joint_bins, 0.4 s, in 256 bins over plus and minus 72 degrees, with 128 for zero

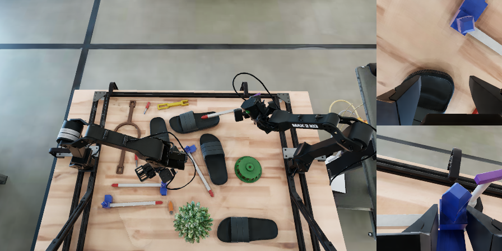R joints -33 79 32 -5 38 27, 260 -266 101, 78 6 -62, 19 -97 13, 22. L joints -7 107 80 -65 -3 50, -32 127 98, 6 1 -100, -54 84 -3, 47. Camera -294 14 1054, 43 0 -90, 1 -100 0

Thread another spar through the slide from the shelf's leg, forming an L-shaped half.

128 128 128 128 128 128 0 120 131 132 128 133 161 146
